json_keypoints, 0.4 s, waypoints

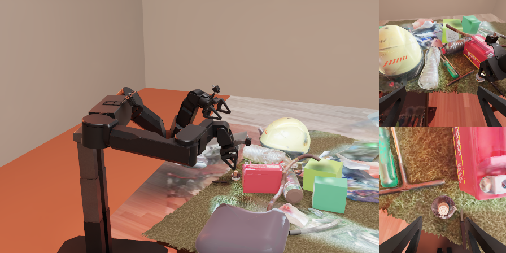R 655 -22 72, 33 -3 -94, -7 -100 0, 58. L 594 192 228, 84 -34 -42, -38 -92 0, 99. Base. Camera 675 -1691 853, -12 93 -34, 99 13 0
{"right": {"points": [614.6, -18.9, 185.4, 657.5, 16.9, 72.3, 652.0, -60.9, 72.5]}, "left": {"points": [493.3, 233.6, 278.1, 571.6, 137.4, 227.7, 616.8, 247.3, 228.2]}, "base": [0.0, 0.0, 0.000]}

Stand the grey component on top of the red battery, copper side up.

{"right": {"points": [616.7, -18.9, 185.1, 661.7, 19.2, 72.7, 655.8, -63.7, 72.9]}, "left": {"points": [493.3, 233.6, 278.2, 571.7, 137.5, 227.7, 616.8, 247.4, 228.3]}}
